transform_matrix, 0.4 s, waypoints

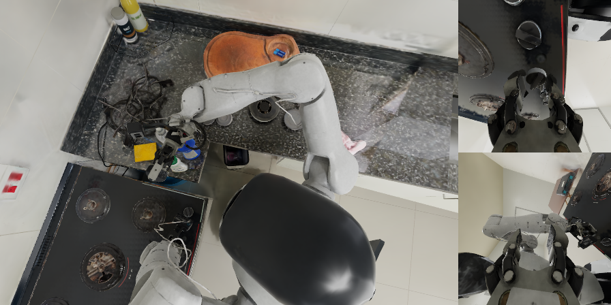R 404 61 381, -14 99 6, 24 9 -97, 54. L 274 253 27, 2 -1 -100, -100 -10 -2, 38. Camera 197 -8 1010, 11 -17 -98, -83 -56 0
right matrix: 0.961 0.237 -0.140 0.404 0.121 0.093 0.988 0.061 0.247 -0.967 0.061 0.381; gripper: 0.054
left matrix: 0.096 -0.995 0.017 0.274 -0.995 -0.096 -0.009 0.253 0.011 -0.017 -1.000 0.027; gripper: 0.038

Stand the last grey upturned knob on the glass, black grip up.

right matrix: 0.962 0.237 -0.138 0.404 0.119 0.093 0.988 0.061 0.247 -0.967 0.061 0.381
left matrix: 0.095 -0.996 0.003 0.271 -0.996 -0.095 0.003 0.254 -0.002 -0.003 -1.000 0.005; gripper: 0.027
